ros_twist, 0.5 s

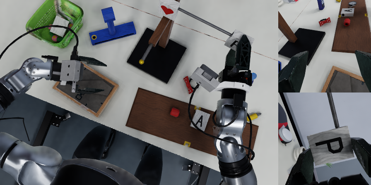R 411 -160 290, 98 22 1, -2 1 100, 56. L 259 125 138, 31 -87 -37, -95 -27 -16, 63. Camera 133 -37 833, 18 7 -98, 37 -93 0

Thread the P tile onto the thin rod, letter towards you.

right_twist: {linear: {x: 0.003, y: 0.024, z: -0.001}, angular: {x: 0.00, y: 0.00, z: 0.01}}
right_gripper: {position: 0.045}
left_twist: {linear: {x: 0.000, y: 0.000, z: 0.000}, angular: {x: 0.00, y: 0.00, z: 0.00}}
left_gripper: {position: 0.064}
